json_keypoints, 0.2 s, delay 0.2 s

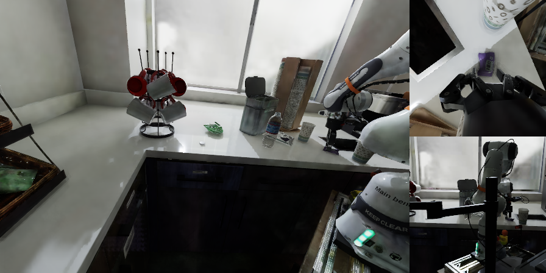R 447 202 23, 2 -15 -99, -98 -20 1, 64. Camera -655 160 392, 68 60 -42, 70 -71 11
{"arm": {"points": [443.9, 219.5, 141.5, 487.7, 209.9, 22.6, 405.5, 193.5, 23.1]}}

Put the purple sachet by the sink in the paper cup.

{"arm": {"points": [444.7, 217.2, 127.8, 489.7, 209.3, 9.2, 407.5, 192.8, 8.7]}}
